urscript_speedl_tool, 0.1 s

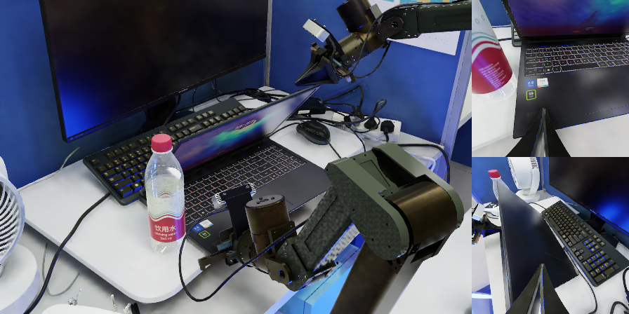R 135 447 1045, -85 46 -28, -32 -1 95, 0. L -15 627 763, -47 44 77, 86 1 52, 0. Camera 653, 0 51 86, 100 0 0

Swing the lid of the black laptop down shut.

speedl(in_tool([-0.108, -0.106, 0.007, -0.23, -0.31, 0.10]), a=5) # right
rq_move(255) # right
speedl(in_tool([0.000, 0.000, 0.000, 0.00, 0.00, 0.00]), a=5) # left
rq_move(255) # left
